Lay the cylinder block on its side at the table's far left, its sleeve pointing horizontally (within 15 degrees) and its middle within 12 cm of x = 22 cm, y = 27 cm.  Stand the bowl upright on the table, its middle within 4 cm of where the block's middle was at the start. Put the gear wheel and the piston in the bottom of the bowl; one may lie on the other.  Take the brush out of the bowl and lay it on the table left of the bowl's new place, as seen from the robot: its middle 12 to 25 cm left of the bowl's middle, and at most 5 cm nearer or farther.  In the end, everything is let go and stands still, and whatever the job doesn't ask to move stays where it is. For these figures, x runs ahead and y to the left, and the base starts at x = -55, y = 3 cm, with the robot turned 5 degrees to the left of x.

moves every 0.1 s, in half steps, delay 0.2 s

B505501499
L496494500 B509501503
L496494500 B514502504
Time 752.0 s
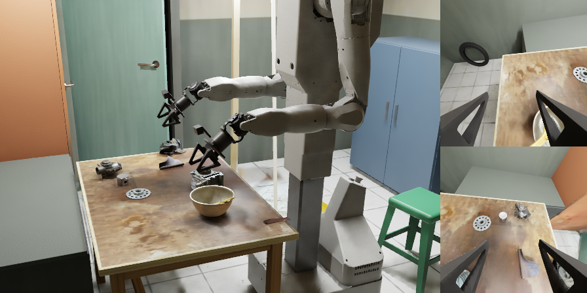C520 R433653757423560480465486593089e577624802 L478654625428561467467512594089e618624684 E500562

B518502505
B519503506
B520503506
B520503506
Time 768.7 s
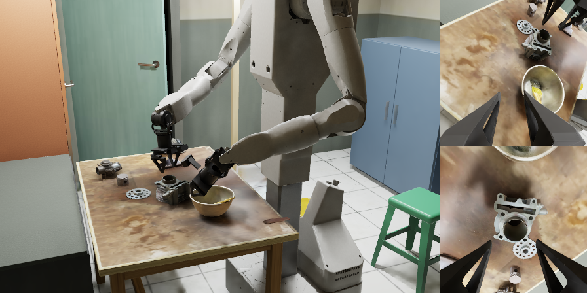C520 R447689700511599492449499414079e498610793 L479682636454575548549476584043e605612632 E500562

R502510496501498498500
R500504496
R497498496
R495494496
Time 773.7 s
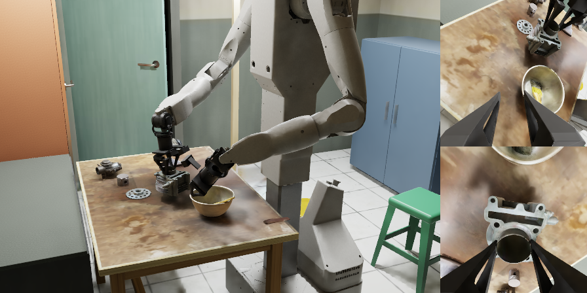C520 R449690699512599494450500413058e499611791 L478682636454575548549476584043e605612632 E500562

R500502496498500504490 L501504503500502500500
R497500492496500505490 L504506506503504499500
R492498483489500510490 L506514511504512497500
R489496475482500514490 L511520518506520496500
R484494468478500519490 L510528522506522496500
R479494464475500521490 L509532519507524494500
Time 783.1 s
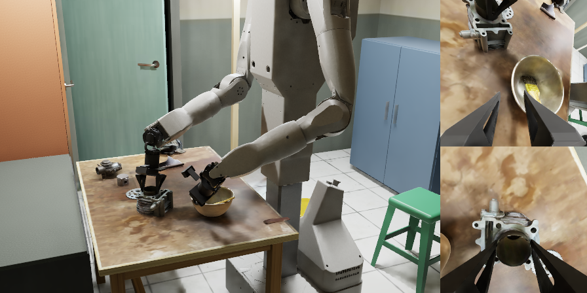C520 R432700669492596475403499525058e518615747 L481695646472572563565466568043e594612632 E500562

R500498496500500500460
R501496498
R502494501
R500492500
R498488499
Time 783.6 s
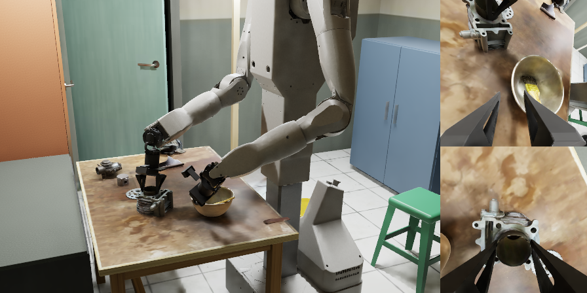C520 R432700669492596475403499525059e518615747 L481695646472572563565466568043e594612632 E500562

R498490499
R499494497
R497492497
R496494498
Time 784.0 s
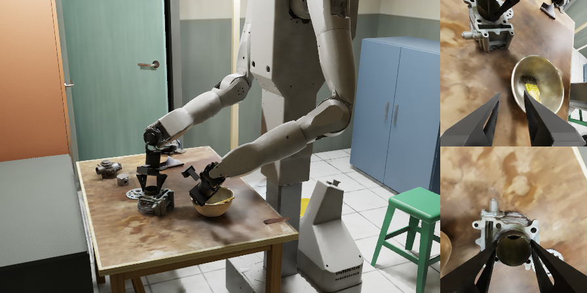C520 R433700670492597475403499525058e518615747 L481695646472572563565466568043e594612632 E500562

R496494498
R496494498
R496494498
R496496498
R496496498
R495496497
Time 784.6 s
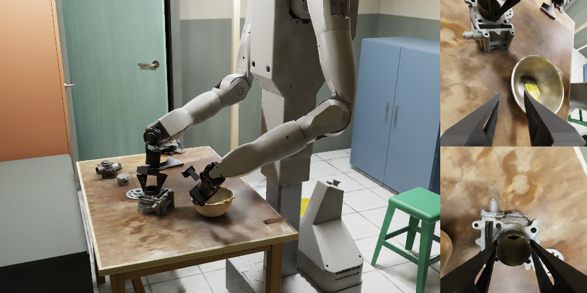C520 R433700670493597475403499525058e518615748 L481695646472572563565466568043e594612632 E500562

R496498498
R496492498499498502490
R497488497498496504490
R495486496499492506490
R495486491500490509490
R494482489500484513490
R495480487501482516490
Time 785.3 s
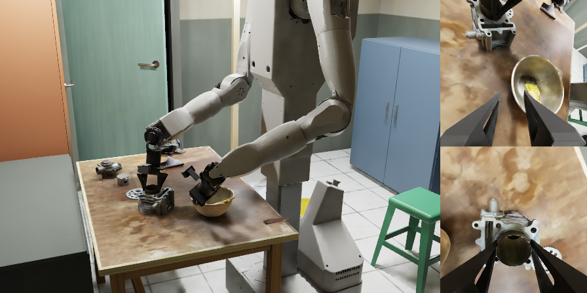C520 R433699671491597477402496522058e519616750 L481695646472572563565466568043e594612632 E500562

R494480489502478519490
R493482490501474521490
R491482491501474522490
R488482492501476522490
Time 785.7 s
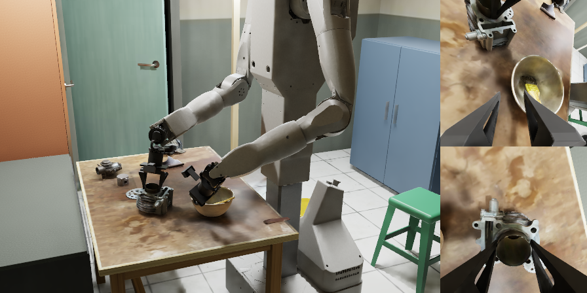C520 R434697669484596477401485505058e519617753 L481695646472572563565466568043e594612632 E500562

R488482492500476524490
R485480491499476526490
R485480491499476526490
R485480489497476525490e491504533
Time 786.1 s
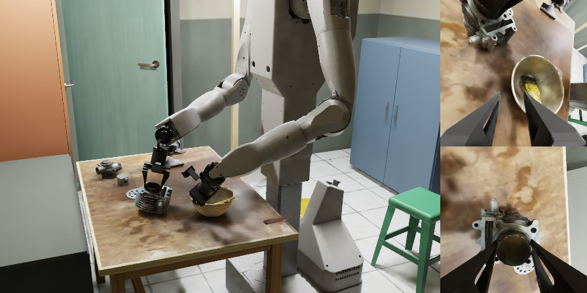C520 R435695668476594474405472488058e519618759 L481695646472572563565466568043e594612632 E500562

R485480489494476526490e490504535
R480480491494478528490
R480482491494480528490
R483482490494478528490
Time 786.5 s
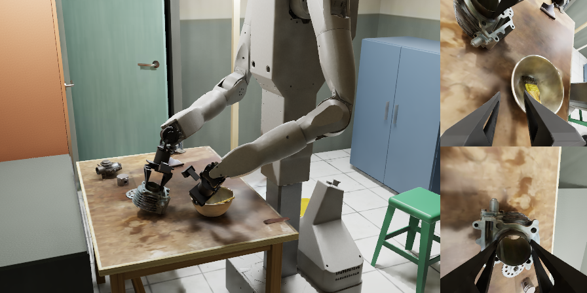C520 R435694666469589468413459473058e519619765 L481695646472572563565466568043e594612632 E500562

R487482490494486517490
R485484493496496509490
R483486494497500507490
R483486494497500507490
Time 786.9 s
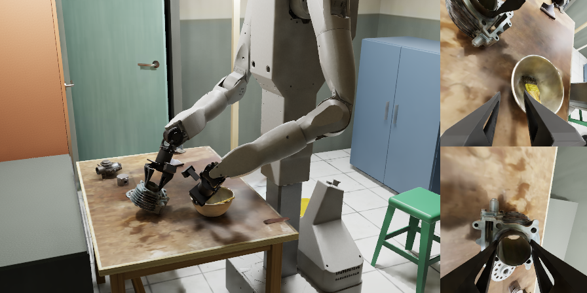C520 R435693666464586463420451465058e519619769 L481695646472572563565466568043e594612632 E500562

R484486492497500507490
R483486494497500507490
R485486493497500505490
R491490496
R494492495
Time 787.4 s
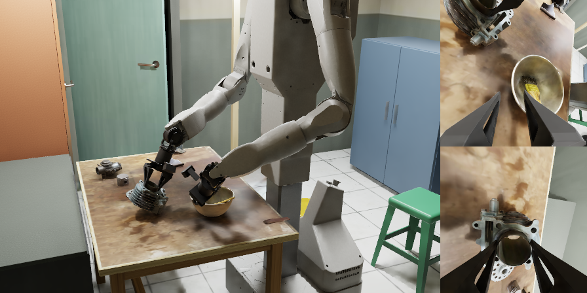C520 R434693666462585463421450466058e519619769 L481695646472572563565466568043e594612632 E500562

R495494496
R497496497
R497496497
R499498497
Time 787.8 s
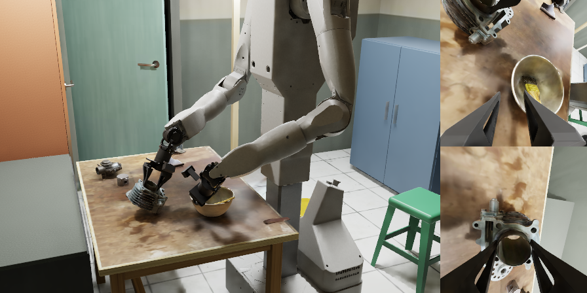C520 R433692665462584462421449466058e519619769 L481695646472572563565466568043e594612632 E500562

hold
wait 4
R501500498499498502490
R499500497497494505490
R499500497496490509490
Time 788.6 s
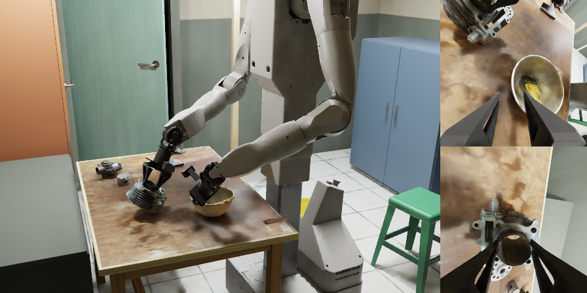C520 R433692665462584462422448466058e518619769 L481695646472572563565466568043e594612632 E500562

R500502500497486512490
R500504504498484514490
R503506503494482517490
R504506502493480519490
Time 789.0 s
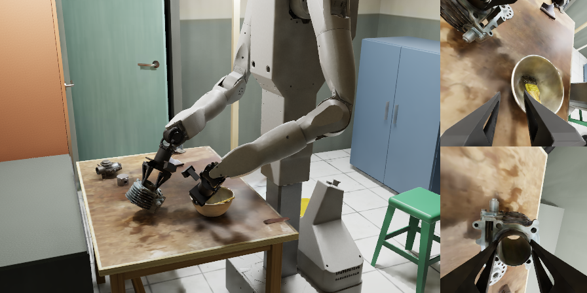C520 R432690663459579455430441460058e518619771 L481695646472572563565466568043e594612632 E500562

R504508502492478518490
R501508503492478518490
R497510503489480519490
R496512505489482519490
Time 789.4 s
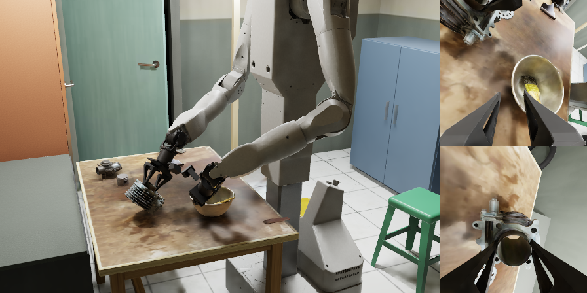C520 R433690660457570443446429455058e517619776 L481695646472572563565466568043e594612632 E500562

R496512505490484517490
R495510502487484518490
R492506498485482517490
R490504498485484517490
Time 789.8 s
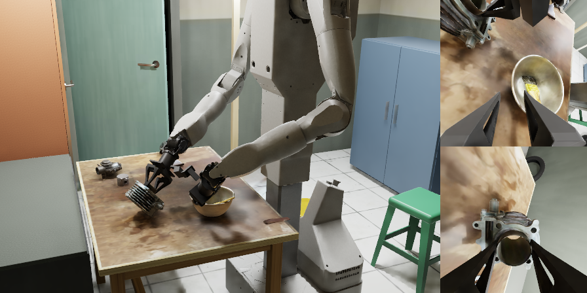C520 R434693660458559431462420454058e516619778 L481695646472572563565466568043e594612632 E500562

R487504499485486517490
R487506499483486517490
R492510498483486517490
R489510499482486516490
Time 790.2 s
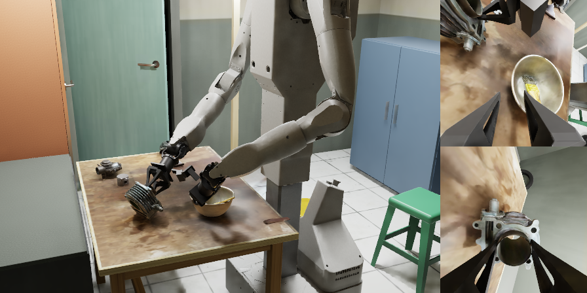C520 R434694658462546420478411459058e513618778 L481695646472572563565466568043e594612632 E500562

R490512498483488514490
R491514496483488512490
R494516495483490512490
R494518495484490510490
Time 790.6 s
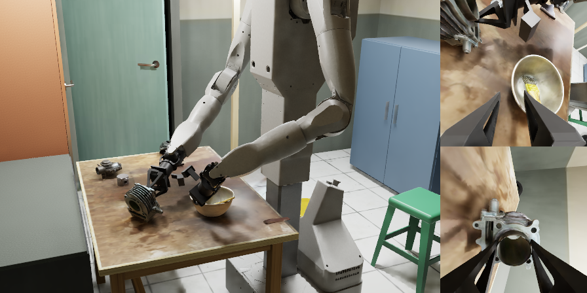C520 R433695657467531411493405469058e509616773 L481695646472572563565466568043e594612632 E500562

R495514497491496505490
R494514499492498503490
R497518501489496506490
R497520503489496506490
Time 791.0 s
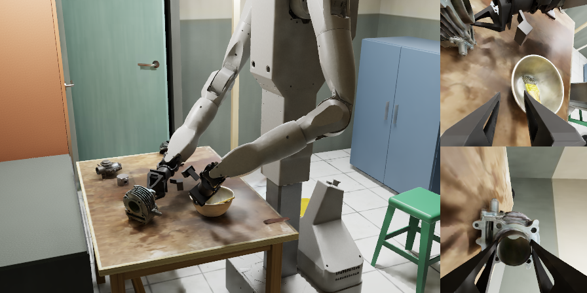C520 R433697655472521406501403478058e505614763 L481695646472572563565466568043e594612632 E500562

R496518498493496506490
R497516497496498505490
R499514497497500503490
R499512497
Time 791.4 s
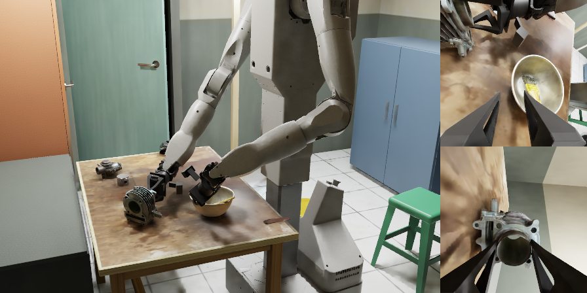C520 R433699655476512404506401487058e503610751 L481695646472572563565466568043e594613632 E500562

R500514509497500501490
R497514516e501504489
R495512515e500502491
R498512514499506497490
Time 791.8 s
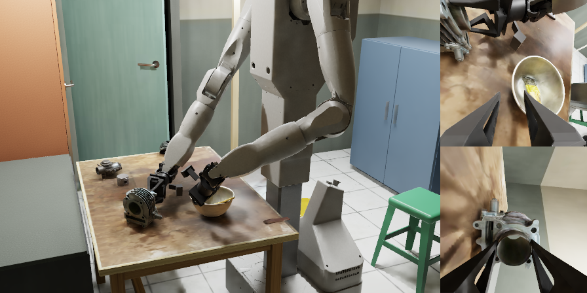C520 R433699653479511403508401487058e502609744 L480695646471572563566467568043e594614631 E500562

R505514513499506497490
R507512510e502500496
R500510509e497494488
R496508505
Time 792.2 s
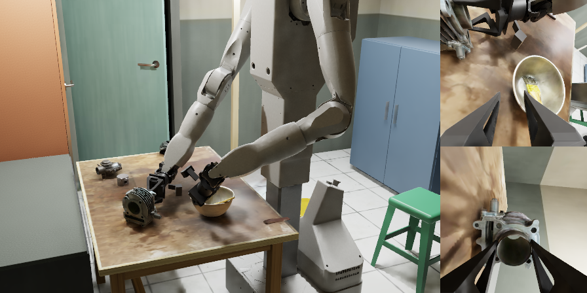C520 R433699654477509403507401489058e502609744 L481695646472572563566467568043e594614631 E500562

R497508503
R497508505
R499508506
R500506504
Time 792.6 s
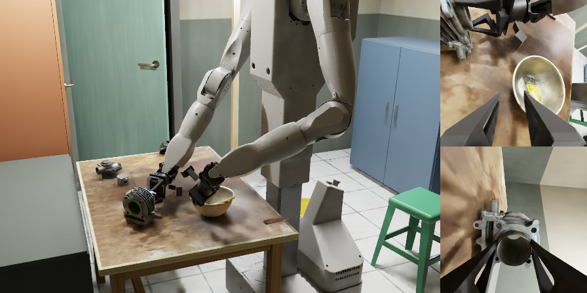C520 R433699654477510403506401489058e502608742 L481695646472572563566467568043e594614631 E500562

R500506504
R498506504
R501504503
R499504502
R501504503
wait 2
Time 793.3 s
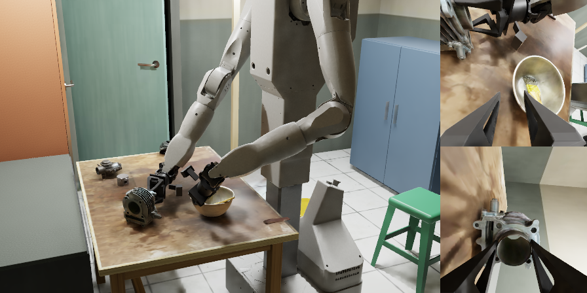C520 R433699654477509403506401489058e502608742 L481695646472572563566467568043e594614631 E500562

hold
R500500500500500500532 L499504502
R499500502500500500532 L499506506
R500500500500500500528 L498514514
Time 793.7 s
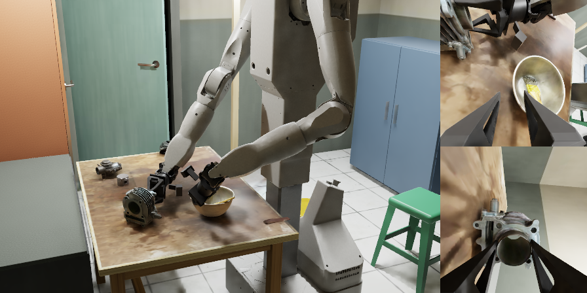C520 R433699654476510403507401488062e502608742 L481695646472572563566467568043e594614631 E500562

R503498497498498499508 L497522521
R507500503 L494528528501502498500
R511504510 L490528535
R516502523 L489526533
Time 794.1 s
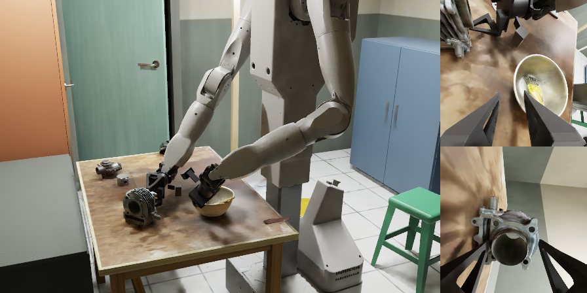C520 R432699654476509403507401488089e503609745 L481699648472573563565466568043e593615633 E500562

R523494535499502497500e538552623 L482516525
R521494558502506492500e546550638 L483512517
R517482568501508487500 L486512516
R505464564505512480500e551532627 L490508511499502502460
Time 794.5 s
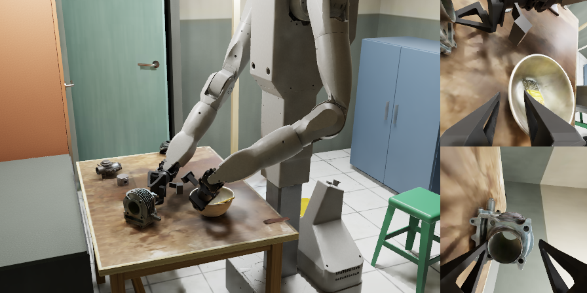C520 R434697656475511404505401487089e508616760 L480704652473573563565465568043e591616636 E500562

R503458559508514473500 L494502508499502502460
R497456554507518470474 L496498505500502500472
R498464547506518468474 L495498502500502500492
R499486544508518468487 L495498502499500502494
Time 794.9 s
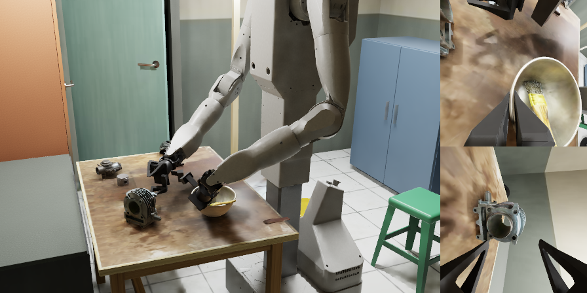C520 R431688667466520408487402484077e516621780 L480705654473573563565465567007e589617637 E500562

R503506541508518468500 L495498502499500502494
R505518537508518468500 L497492503500500500494
R503522537508518468500 L497486501
R497520536508520468500 L499470502
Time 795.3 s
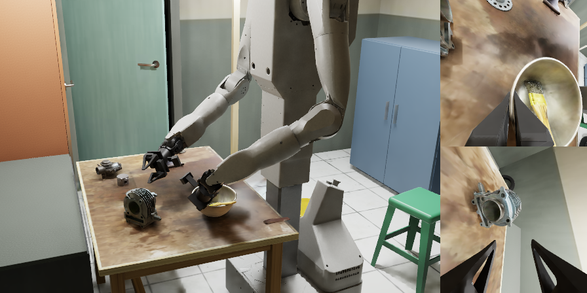C520 R429685675459533415463409482063e523622788 L479705654473573563566466567007e590617637 E500562

R495516535508520468500 L501456503
R496518533508518468500 L501450498
R497520534508518468500 L505456494
R495518535510520469500 L508474497
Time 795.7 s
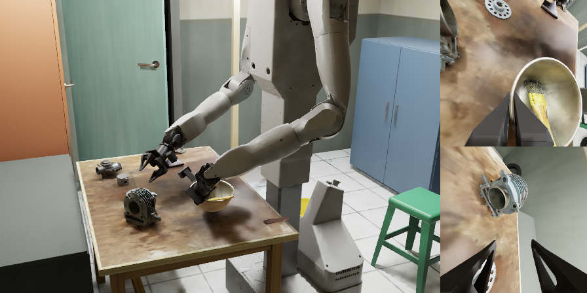C520 R425688682457548424441421484063e527623788 L477697654472573562566467568007e591616636 E500562

R496518533510520469500 L506490501
R496518533508520468500 L505498503
R496518533508520468500 L505498503
R495518535508520468500 L504498502
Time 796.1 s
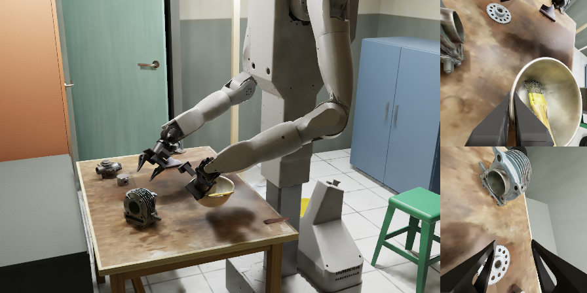C520 R423691690458562434423437490063e529624787 L477694654472573562566467568007e593616634 E500562

R493516534508518468500 L504498502
R491514533507518470500 L502496501
R487512532507520470500
R485514533507520470500
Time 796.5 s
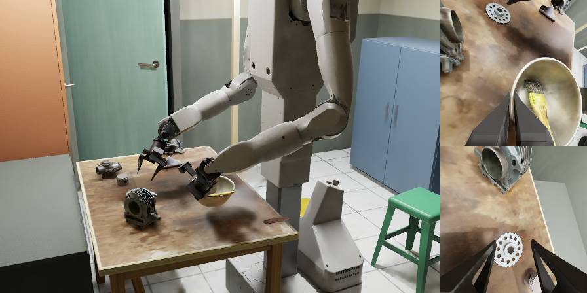C520 R422695698465575444410457499063e528624784 L478694654473573563566467568007e593616634 E500562

R487516532508520468500
R489516533508520468500
R487514533508520468500
R487518529508518473500
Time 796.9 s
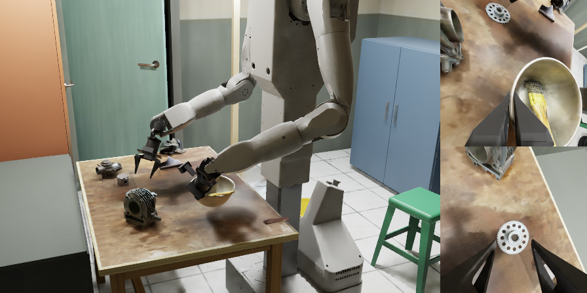C520 R419698705475585453403478511063e523623781 L478694654473573563566466567007e593616634 E500562

R487520523506514477500
R495516511504508486500e476492495
R498516504502506490500
R500520504503504493500
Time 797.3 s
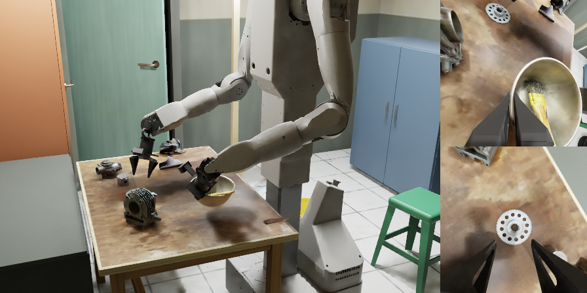C520 R416701710485590459403494522063e518621778 L478694654473573563566466567007e593616634 E500562

R498524508503504493500
R497516505501502494500
R499512502
R500514496
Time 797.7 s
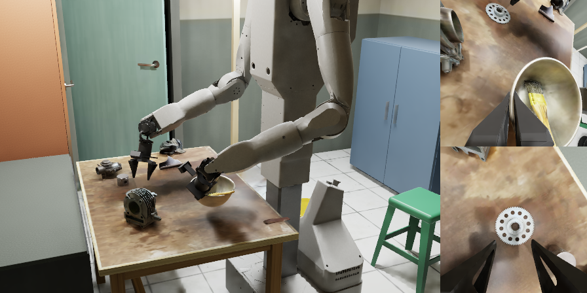C520 R415704711488591461403497524063e515620777 L478694654473573563566466567007e593616634 E500562

R503518495501500498500
R504516495
R502508496
R501504498
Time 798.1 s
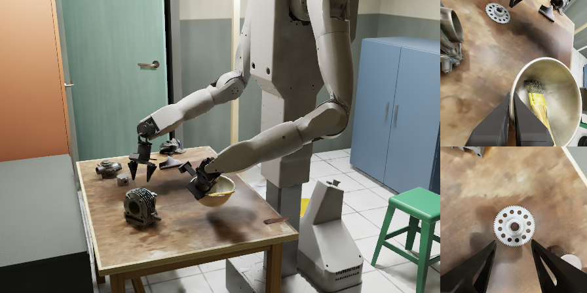C520 R415706711489592462403499525063e514620775 L478694654473573563566466567007e593616634 E500562

hold
R503504499
R503504499
R504504500
R502502501
